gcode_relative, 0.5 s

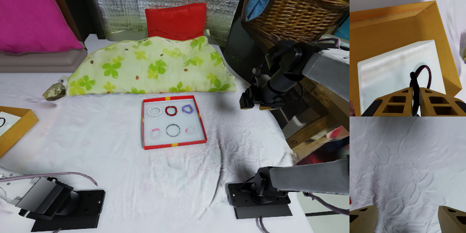R 267 -328 162, 24 -1 -97, -7 -100 0, 59. L 275 735 97, 60 -3 -80, 68 -50 53, 5. Camera -75 -1 556, 61 -6 -79, -5 -100 3

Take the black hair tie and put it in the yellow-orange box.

T1 G91 G1 X0.0 Y0.0 Z0.0 A0.0 B0.0 C0.0 S60.5
T2 G91 G1 X-0.4 Y-1.2 Z-9.7 A-0.2 B0.2 C0.4 S20.0
